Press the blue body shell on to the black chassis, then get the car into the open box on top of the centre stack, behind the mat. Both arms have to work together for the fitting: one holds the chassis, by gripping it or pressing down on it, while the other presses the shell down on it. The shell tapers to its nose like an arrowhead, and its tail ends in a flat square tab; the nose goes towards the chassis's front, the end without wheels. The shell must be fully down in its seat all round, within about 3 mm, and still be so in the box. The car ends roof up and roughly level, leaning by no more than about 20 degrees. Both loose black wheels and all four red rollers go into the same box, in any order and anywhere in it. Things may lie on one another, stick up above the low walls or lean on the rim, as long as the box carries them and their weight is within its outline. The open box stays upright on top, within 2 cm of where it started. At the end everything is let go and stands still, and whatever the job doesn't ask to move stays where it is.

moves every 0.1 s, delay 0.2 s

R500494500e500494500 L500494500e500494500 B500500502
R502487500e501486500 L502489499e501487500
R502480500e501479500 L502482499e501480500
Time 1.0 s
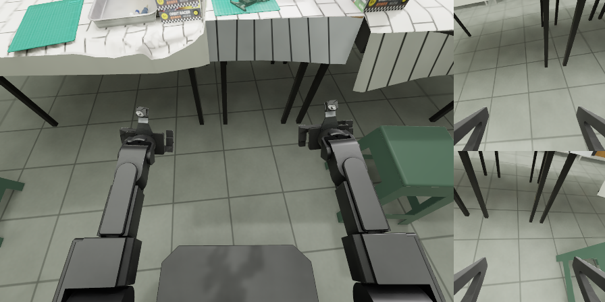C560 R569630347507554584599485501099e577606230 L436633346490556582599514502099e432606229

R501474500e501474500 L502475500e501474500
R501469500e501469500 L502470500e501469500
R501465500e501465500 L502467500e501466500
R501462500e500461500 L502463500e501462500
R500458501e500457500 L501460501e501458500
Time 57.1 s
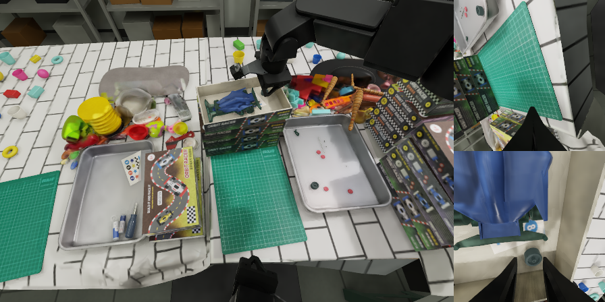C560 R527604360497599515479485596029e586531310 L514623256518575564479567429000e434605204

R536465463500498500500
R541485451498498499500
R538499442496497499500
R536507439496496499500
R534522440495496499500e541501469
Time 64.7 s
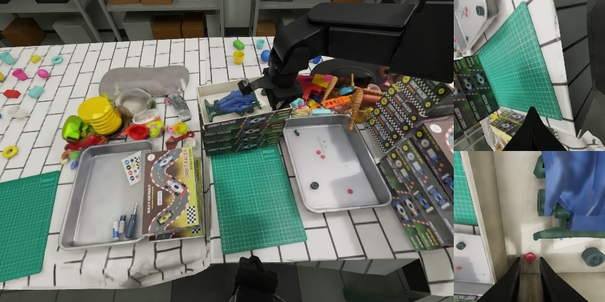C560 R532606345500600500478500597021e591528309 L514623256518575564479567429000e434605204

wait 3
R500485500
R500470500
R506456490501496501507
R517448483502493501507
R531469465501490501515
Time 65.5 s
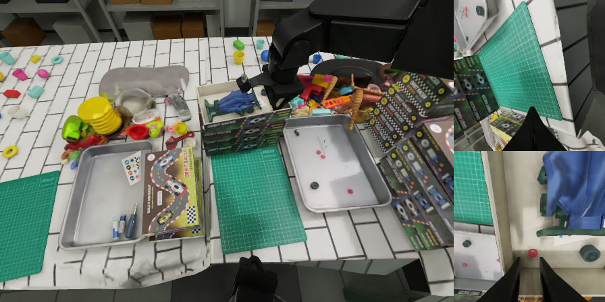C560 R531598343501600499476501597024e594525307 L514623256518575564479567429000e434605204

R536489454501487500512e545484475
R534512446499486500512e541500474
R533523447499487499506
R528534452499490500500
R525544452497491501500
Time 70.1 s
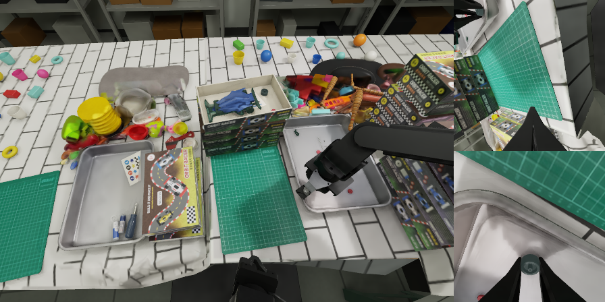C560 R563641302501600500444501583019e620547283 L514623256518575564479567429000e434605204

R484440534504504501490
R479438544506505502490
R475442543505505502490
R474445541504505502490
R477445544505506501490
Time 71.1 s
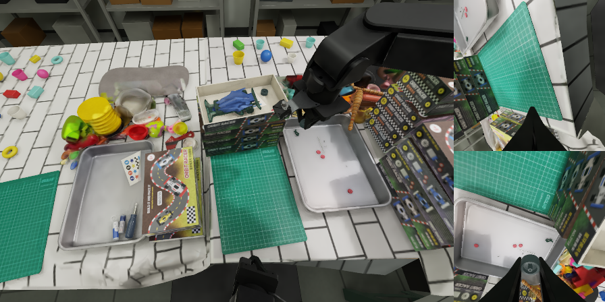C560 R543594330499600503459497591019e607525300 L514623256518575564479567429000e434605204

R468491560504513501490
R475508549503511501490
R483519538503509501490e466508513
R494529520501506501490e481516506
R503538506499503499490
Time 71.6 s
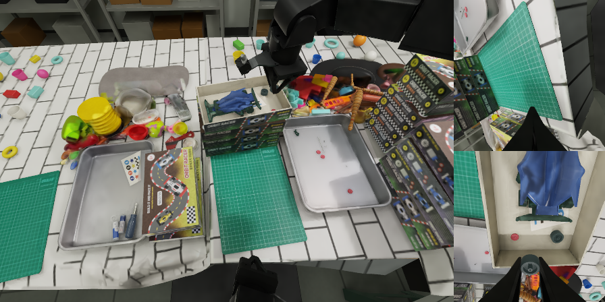C560 R528594353497600509475491596019e590524309 L514623256518575564479567429000e434605204

R503529498
R501513500
R499500503501500500514
R499497503501500500510
R499496503501500501508
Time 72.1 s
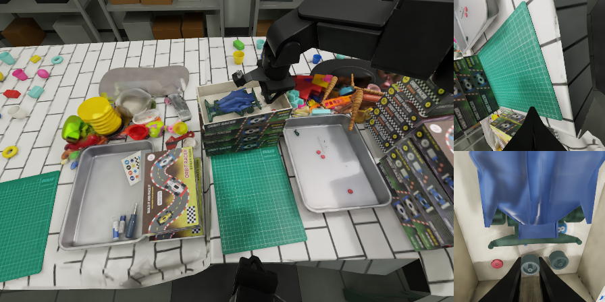C560 R529606354499600507478493597021e586530310 L514623256518575564479567429000e434605204

R499495503
R500495503
R500496502
R500496502
R500497501
R500497501
R500497501
R499498501
R500498501
R500498501
R500498501
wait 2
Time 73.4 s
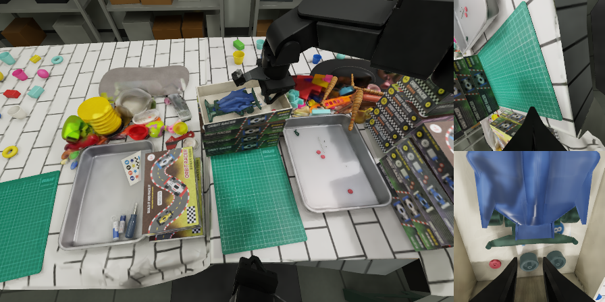C560 R528606355498600508478492597029e586529310 L514623256518575564479567429000e434605204

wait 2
R500485500
R500471500
R510459491501498499500
R523458481501497498500
R539477466500496497500
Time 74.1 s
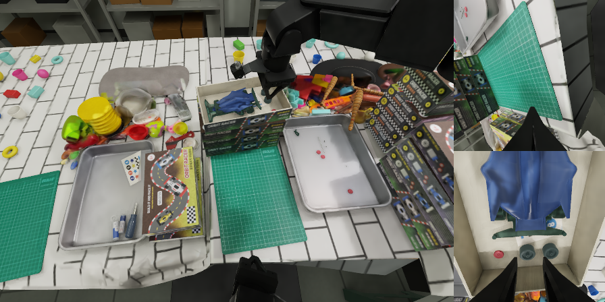C560 R528596354499600507477493597029e590525309 L514623256518575564479567429000e434605204

R545494457499494496500
R546506448498493496500
R544508447498493496500
R542516449498493496500e540497470
R542526449497494496500e536502470
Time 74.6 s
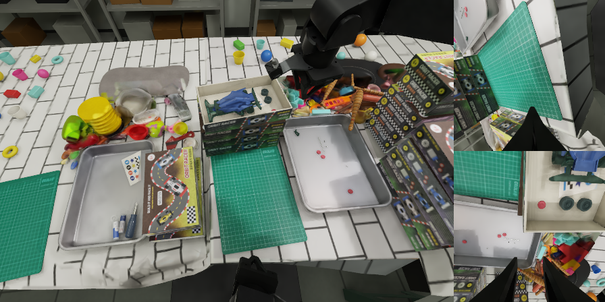C560 R549588337503599509471492595029e609519298 L514623256518575564479567429000e434605204

R541533451496495496500
R538537454497496498500
R537543452496496498500
R536542452495496498500
R536539454496497498500
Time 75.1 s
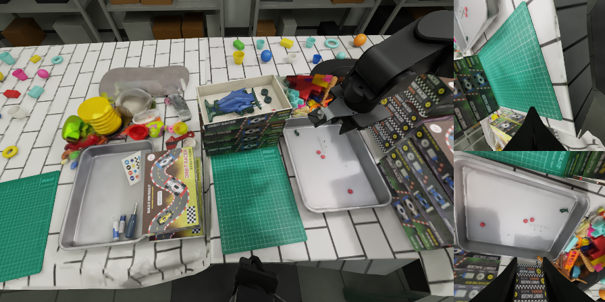C560 R568600321509599510464494593029e625521285 L514623256518575564479567429000e434605204

R536538455497497498500
R532541458497497498500
R527543462496498498500
R513545474496499499500
R506546484496500500500
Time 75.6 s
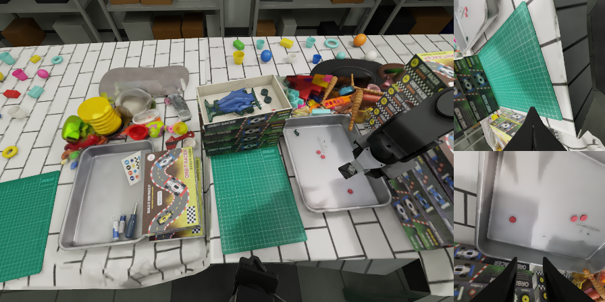C560 R587621303512599509458496591029e634530271 L514623256518575564478567429000e434605205

R505538490497501499500e494524502
R502529493497501498500e494521502
R500517495
R500511498
R500507497
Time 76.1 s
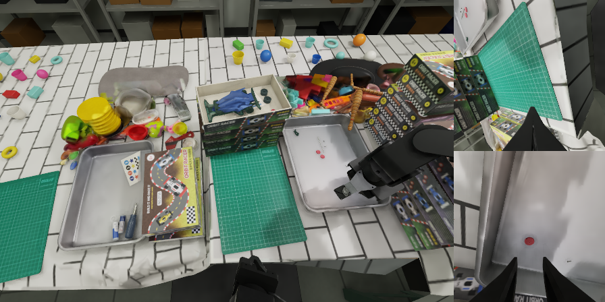C560 R588634299512599507458499591029e634537270 L514623256518575564479567429000e434605204

R500507495
R500506495
R500506495
R500506496
R500506495
R500504497
R500502498
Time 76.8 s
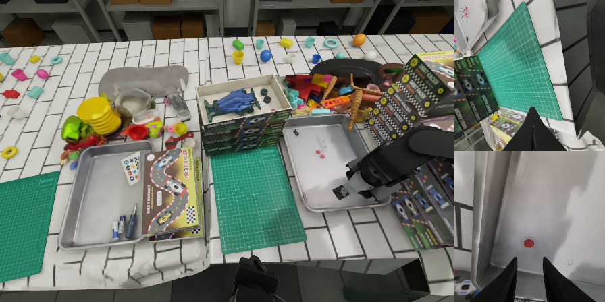C560 R588636299513599506458500591029e633538271 L514623256518575564479567429000e434605204

hold
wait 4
R499505500
R498509499
R498512498
R500511499
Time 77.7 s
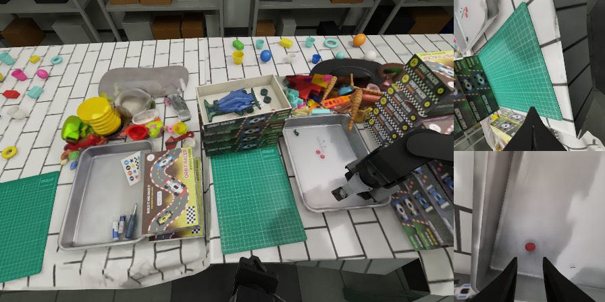C560 R588637299513599506458500591029e633539271 L514623256518575564479567429000e434605204

R502508499
R502506498
R501505497
R501504497
R501503498
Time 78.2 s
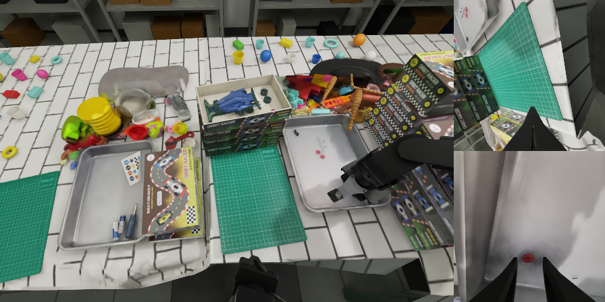C560 R588641299513599507459499591029e632542272 L514623256518575564479567429000e434605205

R501502498
R501502498
R501502498
R501502498
R501502498
R501502498
R501502498
R501501498
R501500498
R501499498500500500478
R501499498500500500478
R501500499500500500488
R501499498
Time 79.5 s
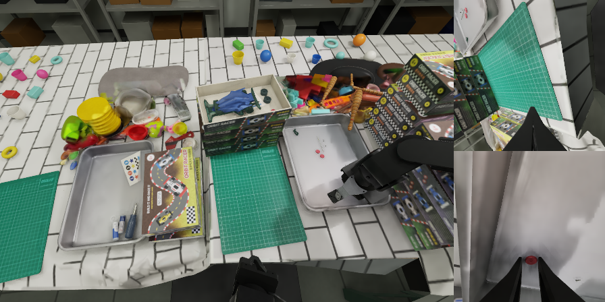C560 R588641299513599506458499591015e632542272 L514623256518574564479567429000e434605204

R501499498
R501499498
R501499498
R501499498
R501499498
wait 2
R499484499
R498469500
R486453516501501502490
R476446532503502503490
R466445542505502504490
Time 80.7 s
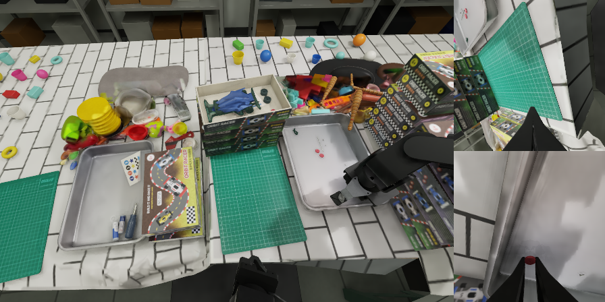C560 R587633296514599501460504592011e632538273 L514623256518575564479567429000e434605205

R460449540503501504490
R460451539503501503490
R463451541503502503490
R466451541503502502490
R468451542503503501490
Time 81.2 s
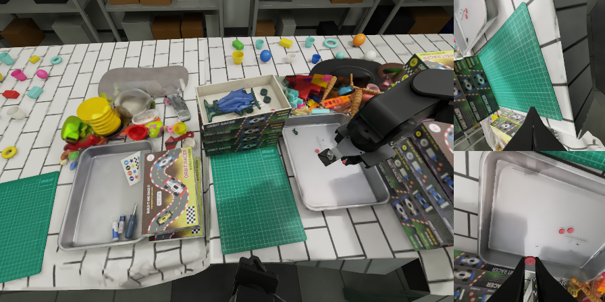C560 R570609311508600501463502593011e626529282 L514623256518575564479567429000e434605204

R464457543502504502490
R462464545502504502490
R458478548501505502490
R455488550501506503490e451483536
R454496550500507503490e446487534
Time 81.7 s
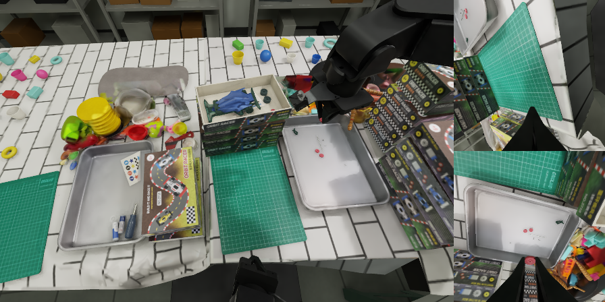C560 R551591329504600502468500595011e612520296 L514623256518575564479567429000e434605204

R457495551500507501490
R468510542500507501490
R479525531501506501490
R494536516500504500490
R501542505498503500490
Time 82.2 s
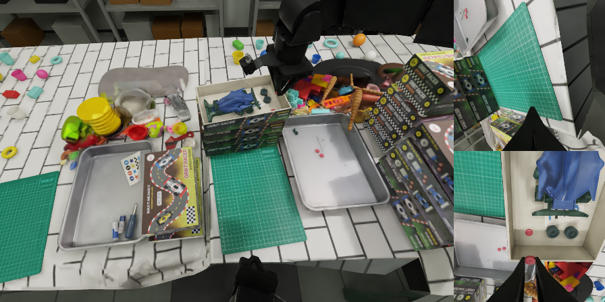C560 R530594348500600502475498597011e591519309 L514623256518575564479567429000e434605204

R501526503
R497511503
R495501504501500501514
R497499504501500501511
R498499503501501500510
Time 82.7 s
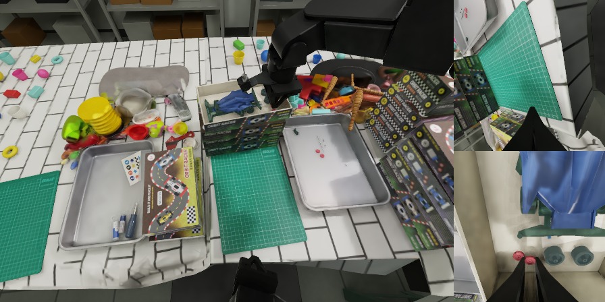C560 R532606348501600500477500597012e587526310 L514623256518574564479567429000e434605204

R498500503
R498500501
R497500501
R498500501
hold
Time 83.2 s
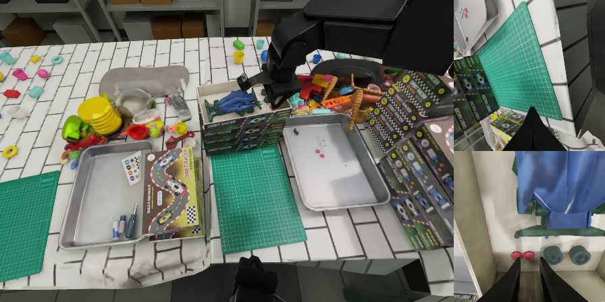C560 R532606349501600500478500597021e587526310 L514623256518575564479567429000e434605204

hold
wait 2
R500484500
R500469500
R507455499501492501500
R514447498502484501500
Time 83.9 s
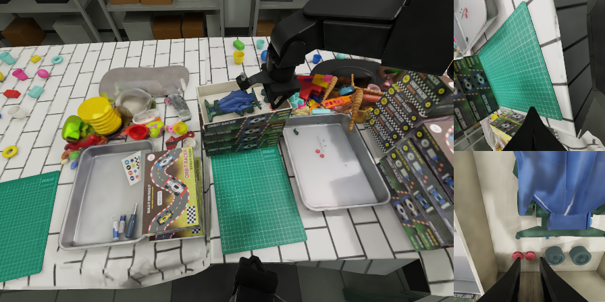C560 R531603348501600498479502598021e588525310 L514623256518575564479567429000e434605204

R526465494502480501505
R529485491502476501505
R528497486500475500506
R524500483499475501500
R523502483499475502505
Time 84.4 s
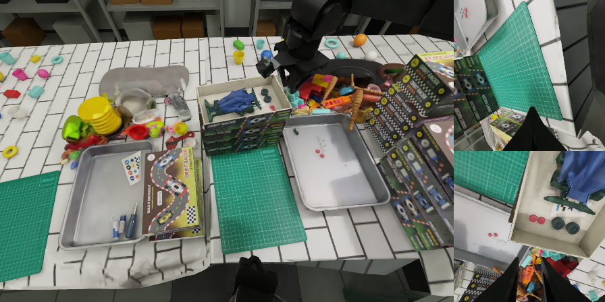C560 R542590345502600501443500582027e596518307 L514623256518575564479567429000e434605204

R523503483499475503500
R527507480500472501500
R528514479502469500500e517456489
R537529471500469496500e514466489
R542538473500472495500
